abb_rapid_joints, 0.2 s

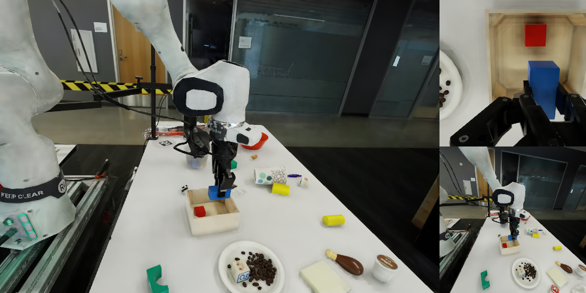R joints -5 3 5 -144 -2 148 -6, 463 0 98, -1 0 -100, -14 99 0, 29. Camera 351 -505 463, 18 90 -40, 98 -16 9
MoveAbsJ [-5.2,3.5,5.1,-144.4,-1.9,148.5,-5.9], vmax, fine, tool0;
g_MoveTo 29.0;

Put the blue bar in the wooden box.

MoveAbsJ [-5.2,6.0,5.0,-143.9,-2.4,150.5,-5.5], vmax, fine, tool0;
g_MoveTo 0.2;
